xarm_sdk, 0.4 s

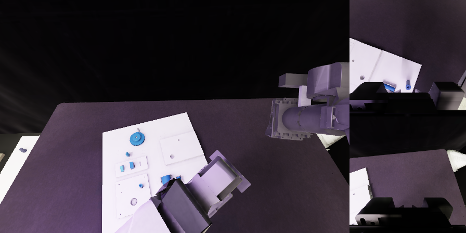R 362 -315 169, 56 -11 -82, -18 -98 1, 21. L 215 -78 80, 24 -37 -90, -84 -54 0, 38. Camera 166 -20 565, 58 -2 -81, -7 -100 -3
right.set_servo_cartesian([361.5, -314.6, 169.0, 179.6, -34.9, -10.2])
right.set_gripper_position(243)
left.set_servo_cartesian([214.6, -77.9, 80.0, -179.8, -26.1, -57.4])
left.set_gripper_position(437)

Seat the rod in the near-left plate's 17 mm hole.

right.set_servo_cartesian([361.7, -314.4, 169.2, 179.6, -34.9, -10.2])
right.set_gripper_position(240)
left.set_servo_cartesian([218.1, -83.8, 55.3, -179.7, -25.9, -57.3])
left.set_gripper_position(441)
